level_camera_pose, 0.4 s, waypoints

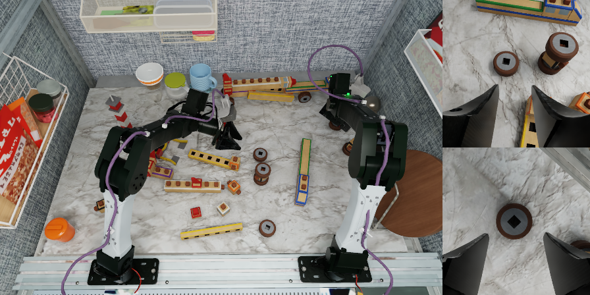R 421 805 627, 53 71 46, 65 0 -76, 70. L 42 757 503, 94 30 -14, -12 -9 -99, 40. Camera 859, -2 84 54, 100 2 0
R605701407553571546565500424070 L510689376594530486488491401040

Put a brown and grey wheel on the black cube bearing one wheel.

R608710410554570546564501424070 L510689376594530486488490401040
